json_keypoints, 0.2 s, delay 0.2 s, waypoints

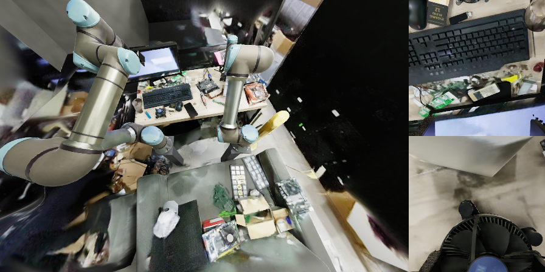R 714 -254 54, 0 -1 -100, 1 100 -1, 82. L 368 376 412, 48 1 -88, -2 100 0, 87. Camera -294 -4 874, 39 -2 -92, -2 -100 1
{"right": {"points": [714.2, -253.7, 173.6, 713.6, -305.5, 53.9, 715.1, -203.2, 53.4]}, "left": {"points": [310.4, 375.3, 516.9, 366.7, 429.5, 411.3, 368.7, 322.4, 411.7]}}

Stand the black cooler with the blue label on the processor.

{"right": {"points": [714.5, -248.8, 193.6, 714.2, -280.2, 73.8, 714.8, -218.4, 73.5]}}
